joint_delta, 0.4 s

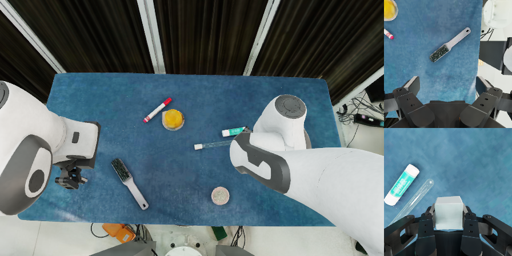R joints -5 9 7 -145 -2 153 -5, 454 -232 81, -2 0 -100, -59 -80 1, 34. L joints 1 -40 0 -154 -1 113 44, 328 250 301, -2 -1 -100, -100 -3 2, 85. Camera 209 -22 907, 35 2 -94, 6 -100 0

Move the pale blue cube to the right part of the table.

R440489463470512531390467
